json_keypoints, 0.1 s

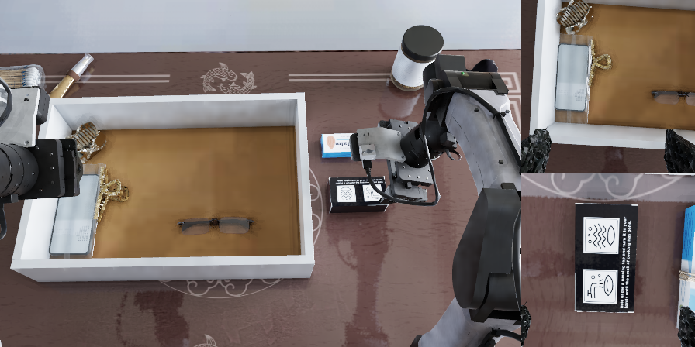R 333 -211 105, 0 34 -94, 100 -2 -1, 93. L 272 273 309, 43 -1 -90, 1 -100 1, 74. Camera -4 -1 860, 42 0 -91, -5 -100 -2
{"right": {"points": [332.7, -252.1, 217.6, 276.2, -209.8, 105.3, 389.4, -212.5, 104.4]}, "left": {"points": [220.7, 273.7, 417.5, 272.9, 226.2, 309.7, 271.9, 320.0, 308.7]}}

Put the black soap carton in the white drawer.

{"right": {"points": [334.1, -246.9, 205.4, 278.7, -204.7, 92.2, 392.7, -208.1, 92.7]}, "left": {"points": [220.7, 273.5, 417.5, 272.9, 226.0, 309.7, 271.9, 320.0, 308.7]}}
